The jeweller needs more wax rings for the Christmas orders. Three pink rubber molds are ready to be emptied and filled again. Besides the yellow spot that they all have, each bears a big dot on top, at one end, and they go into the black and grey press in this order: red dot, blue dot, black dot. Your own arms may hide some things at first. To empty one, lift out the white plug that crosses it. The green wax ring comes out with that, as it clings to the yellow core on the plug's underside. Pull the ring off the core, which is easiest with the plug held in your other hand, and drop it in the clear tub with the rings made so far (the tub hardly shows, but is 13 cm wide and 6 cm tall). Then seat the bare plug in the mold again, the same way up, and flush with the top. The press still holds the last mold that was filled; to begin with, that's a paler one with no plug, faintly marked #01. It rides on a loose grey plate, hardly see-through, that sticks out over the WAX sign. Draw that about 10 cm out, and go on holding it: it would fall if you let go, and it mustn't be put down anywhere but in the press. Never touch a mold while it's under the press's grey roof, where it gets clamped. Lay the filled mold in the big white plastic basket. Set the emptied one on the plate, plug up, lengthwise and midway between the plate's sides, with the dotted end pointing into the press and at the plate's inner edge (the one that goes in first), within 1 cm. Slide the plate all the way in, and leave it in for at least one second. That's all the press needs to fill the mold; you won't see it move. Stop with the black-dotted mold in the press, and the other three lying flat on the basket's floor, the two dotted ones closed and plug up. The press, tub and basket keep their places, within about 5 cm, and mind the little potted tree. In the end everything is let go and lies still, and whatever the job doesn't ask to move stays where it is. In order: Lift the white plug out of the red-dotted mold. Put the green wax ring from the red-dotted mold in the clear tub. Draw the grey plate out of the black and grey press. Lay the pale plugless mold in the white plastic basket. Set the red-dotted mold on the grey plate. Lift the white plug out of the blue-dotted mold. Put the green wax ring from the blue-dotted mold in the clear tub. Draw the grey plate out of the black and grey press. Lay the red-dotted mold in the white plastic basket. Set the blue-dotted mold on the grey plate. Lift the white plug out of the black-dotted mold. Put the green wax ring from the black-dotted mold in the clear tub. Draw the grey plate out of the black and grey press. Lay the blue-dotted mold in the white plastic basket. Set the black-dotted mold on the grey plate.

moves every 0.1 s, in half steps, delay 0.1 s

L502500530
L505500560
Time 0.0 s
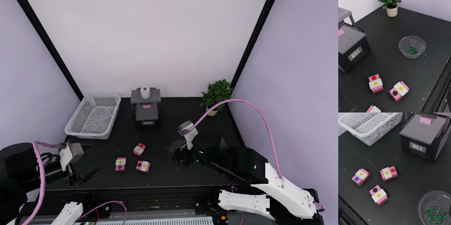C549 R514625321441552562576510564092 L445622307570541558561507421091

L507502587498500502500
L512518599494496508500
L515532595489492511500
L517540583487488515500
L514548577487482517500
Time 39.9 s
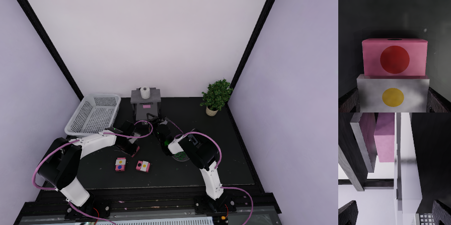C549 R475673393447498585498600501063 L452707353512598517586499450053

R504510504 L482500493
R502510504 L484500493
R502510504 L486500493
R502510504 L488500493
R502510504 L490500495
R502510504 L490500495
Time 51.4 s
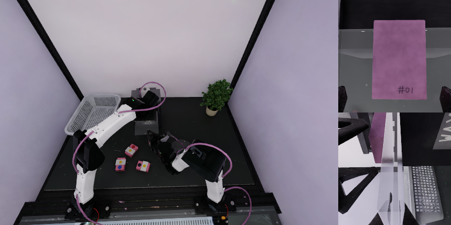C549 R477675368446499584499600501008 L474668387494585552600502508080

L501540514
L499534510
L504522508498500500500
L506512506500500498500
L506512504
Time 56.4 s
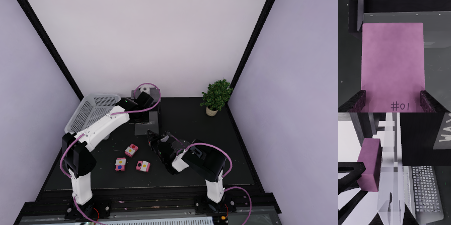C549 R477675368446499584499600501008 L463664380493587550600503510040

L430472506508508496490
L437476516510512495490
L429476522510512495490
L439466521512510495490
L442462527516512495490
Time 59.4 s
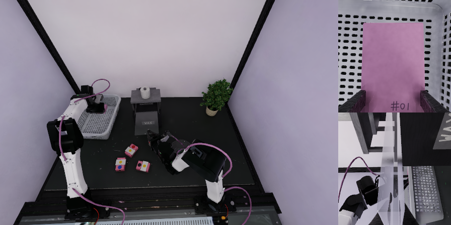C549 R477675368446499584499600501008 L391693418500589546600499501040

L487522561518512499490
L487518557518510499490
L491514546516510501490
L496500540518508501490
L500490536520508501490
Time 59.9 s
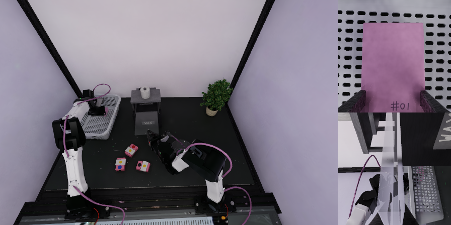C549 R477675368446499584499600501008 L389704422501589546600499499040

L502488534518508501490
L505498524514508499490
L505498520512508499490
L505502516510508499490
L505504516510506499490
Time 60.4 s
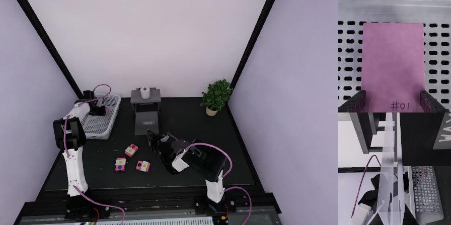C549 R477675368446499584499600501008 L388705425501587549600500498040

L505506516510506499490
L505508514508506498490
L505502514508506498490
L505496516508506498490
L505490514510506499490
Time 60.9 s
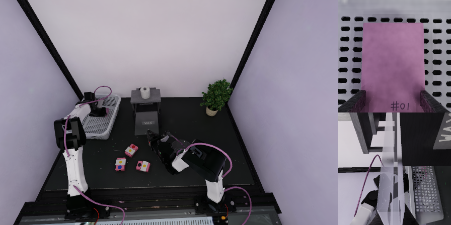C549 R477675368446499584499600501008 L388708425501587549600500498040

L505488514510506499490
L505488514510506499490
L505486512508506498490
L505486512508506498490
L505486512508506498490
L505486512508506498490
L505486512508506498490
L505486512508506498490
L505488512508506498490
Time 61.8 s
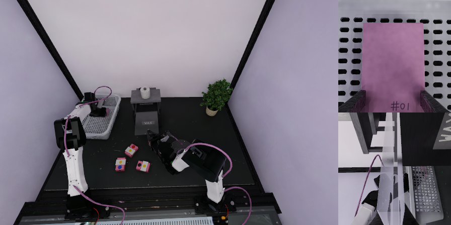C549 R477675368446499584499600501008 L389708425501586550600500497040

L503488510506504498490
L502490506
L500492504
L500492504
L500492504
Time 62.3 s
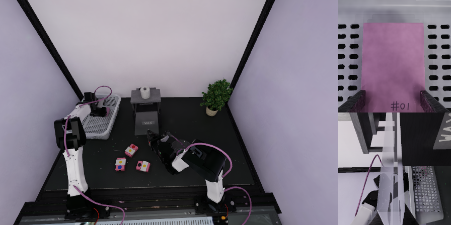C549 R477675368446499584499600501008 L389707426503585552600499495040

L498492504
L500492504
L500492502
L498492504
L498492502
L498492502
L500494502
L500492502502500500525
L500492502502500500525
L500494502502500500520
L500494500
L500496498
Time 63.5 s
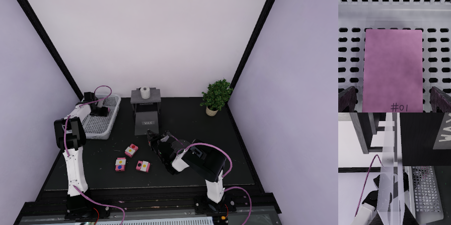C549 R477675368446499584499600501008 L389707427503585553600499495063

L500496496
L499452486
L499408476
L511372451498506500500
L522336433502512500500
L521346447506512500500
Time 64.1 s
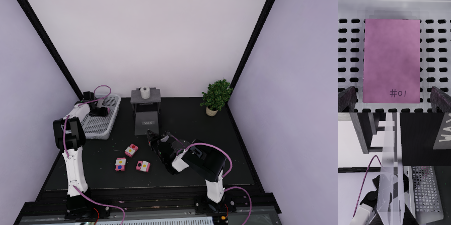C549 R477675368446499584499600501008 L390700423504586550600499494063

L532376438506512500500
L538426428498512500500
L547464411490512499500
L540470430492510500500
L542456432498512500500
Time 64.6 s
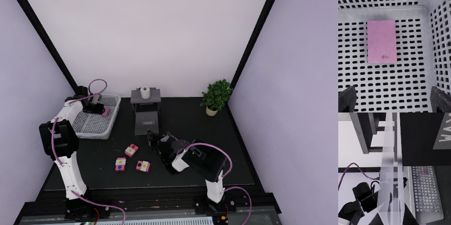C549 R477675368446499584499600501008 L393685412507585551599499489063

L552446433502514500500
L565450418502516500500
L558452439504514500500
L557456441506514500517
L557464441504514500517
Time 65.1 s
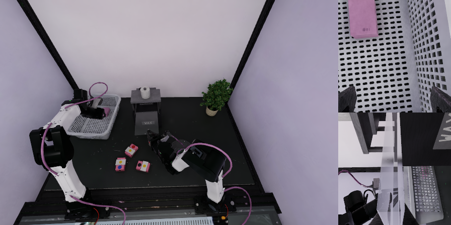C549 R477675368446499584499600501008 L400679401510585552598499482069

L563476421500514500511
L554474439502512500500
L556472439504512500500
L556476437504512500500
L564488424502514500500
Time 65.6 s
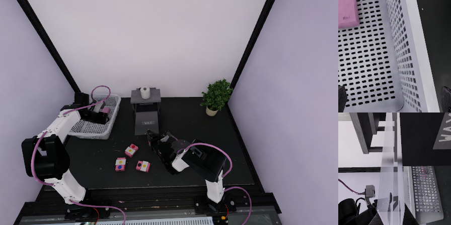C549 R477675368446499584499600501008 L408678389513585551597499477080

L554488439502512500500
L551486443504512500500
L551492441504510500500
L560502425502512500500
L552498439502510500500
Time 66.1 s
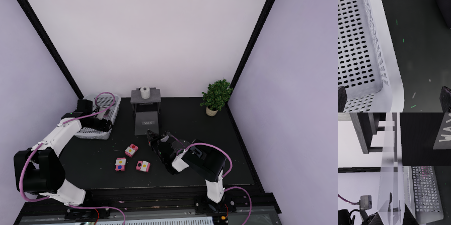C549 R477675368446499584499600501008 L419679374518585549595499468080

L547496445502508500500
L547502445502506500500
L556518429500508500500
L543512440
L539512446502504502500
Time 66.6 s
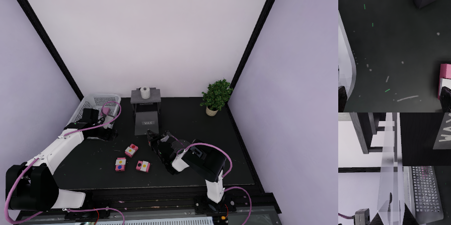C549 R477675368446499584499600501008 L428681364522585548592498460080

L539514450502502502500
L550530435500504502500
L539522446
L535524454502500502500
L534530458502500502500
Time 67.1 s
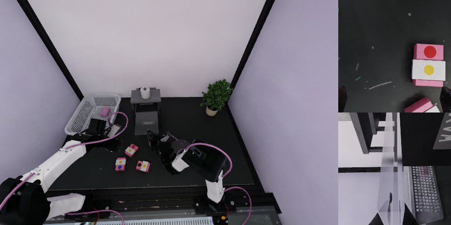C549 R477675368446499584499600501008 L436685354525585547589499455080

L541540450502502502500
L532532458
L521530477504498500500
L512528493
L510534495504496502500
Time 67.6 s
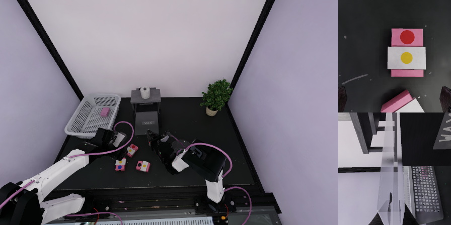C549 R477675368446499584499600501008 L442692347527585546587499451080

L510532495502498502500
L510526499
L508524498
L506526496
L506526494498498502500
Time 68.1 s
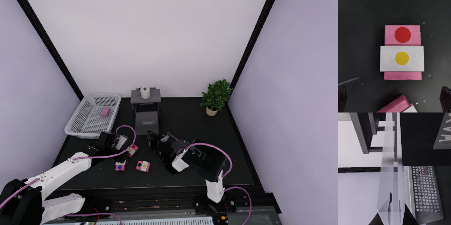C549 R477675368446499584499600501008 L444697346528584547587499450080

L504526494
L504524494
L504518494
L502514494
L500510494
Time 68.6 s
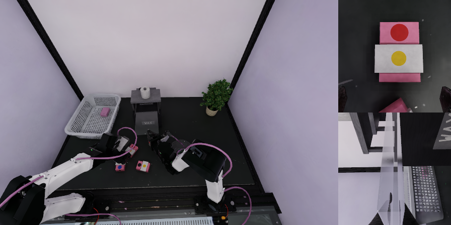C549 R477675368446499584499600501008 L445699346528584547586499450080

L498510494
L498512492496498504500
L498512492496498504500
L498512492496498504500
L498512492496498504500
L499512490496498504500
L498510492
L498506494
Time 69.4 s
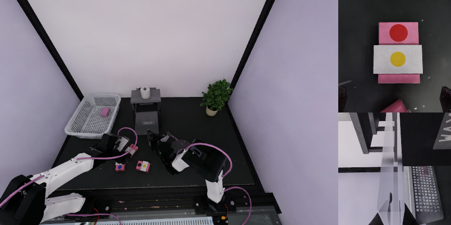C549 R477675368446499584499600501008 L445700346528584546586499449080

L496504496
L496504496
L496504496
L496504496
L498504496
L498504496
L498504496
L498504496
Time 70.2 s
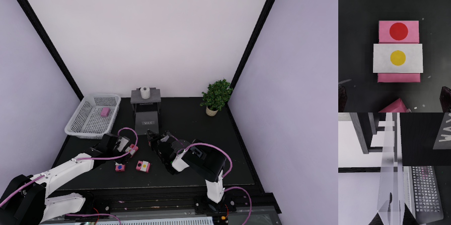C549 R477675368446499584499600501008 L445700346527584547587500450080

L498504496
L498504496
L504516498
L510528501
L510528501
L510524507
L509512515506498498500
L509510517508498498500
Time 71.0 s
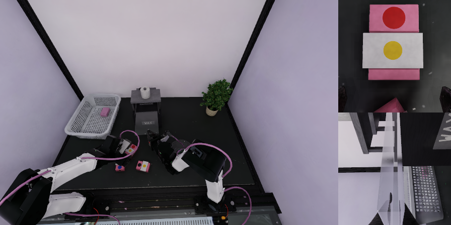C549 R477675368446499584499600501008 L446705345526586544587500450080

L509512515506500498500
L507512512
L505510512
L505508512
L505502510
